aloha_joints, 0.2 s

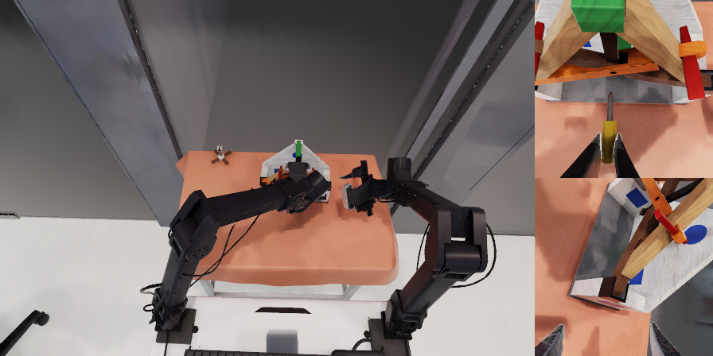R joints 0 95 53 -11 -43 -104, 388 -198 131, 43 66 -62, 71 18 69, 60. L joints -54 115 90 -37 -31 -44, 354 -37 137, 61 -3 -79, -4 -100 1, 10. Camera -172 36 991, 57 2 -82, 3 -100 0
[-0.936, 2.004, 1.575, -0.640, -0.535, -0.774, 0.12, -0.008, 1.654, 0.933, -0.190, -0.746, -1.820, 0.73]

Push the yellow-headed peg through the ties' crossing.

[-0.929, 2.014, 1.597, -0.634, -0.543, -0.744, 0.00, -0.008, 1.654, 0.933, -0.190, -0.746, -1.820, 0.73]
